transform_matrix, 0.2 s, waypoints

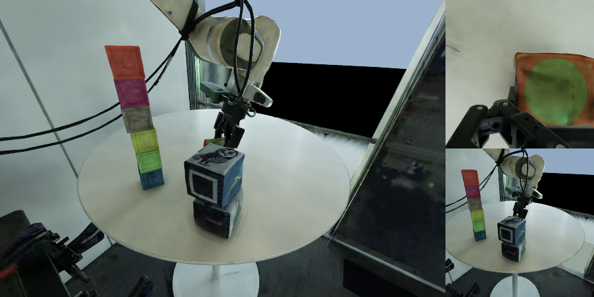R 618 -93 57, -28 20 -94, 58 82 0, 75. Camera 237 -361 324, 72 48 -49, 57 -82 3
matrix: -0.766 0.578 -0.281 0.618 0.541 0.816 0.203 -0.093 0.346 0.004 -0.938 0.057; gripper: 0.075

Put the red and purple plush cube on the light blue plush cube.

matrix: -0.767 0.578 -0.280 0.619 0.541 0.816 0.203 -0.094 0.346 0.004 -0.938 0.059; gripper: 0.055
